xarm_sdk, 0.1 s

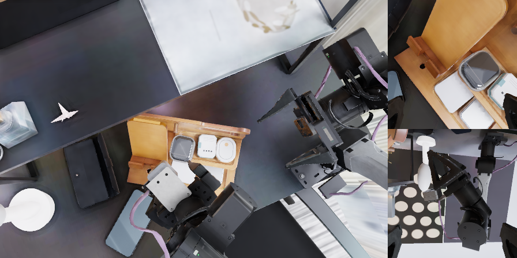R 119 -158 263, 11 94 -32, -99 8 -9, 89. L 173 38 162, 64 -5 -76, 11 -98 16, 89. Camera 151 5 787, 14 -10 -99, -58 -81 0
right.set_servo_cartesian([119.2, -158.0, 263.5, -164.9, 70.4, -80.6])
right.set_gripper_position(848)
left.set_servo_cartesian([172.7, 38.0, 161.8, 167.9, -38.7, 14.0])
left.set_gripper_position(847)

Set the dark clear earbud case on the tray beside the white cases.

finish()
